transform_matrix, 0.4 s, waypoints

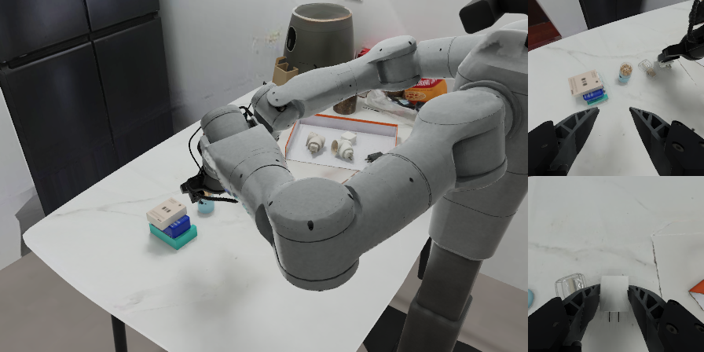R 558 2 37, 41 -8 -91, -18 -98 1, 41. L 465 262 148, 45 -22 -86, -43 -90 1, 49. Camera -123 860 817, 48 -65 -59, -80 -59 0
right matrix: 0.895 -0.183 0.406 0.558 -0.164 -0.983 -0.082 0.002 0.414 0.007 -0.910 0.037; gripper: 0.041
left matrix: 0.784 -0.426 0.451 0.465 -0.365 -0.905 -0.220 0.262 0.502 0.007 -0.865 0.148; gripper: 0.049

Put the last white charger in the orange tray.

right matrix: 0.891 -0.179 0.417 0.562 -0.164 -0.984 -0.072 0.004 0.423 -0.004 -0.906 0.086; gripper: 0.020
left matrix: 0.784 -0.426 0.452 0.465 -0.366 -0.904 -0.220 0.262 0.502 0.007 -0.865 0.148; gripper: 0.050
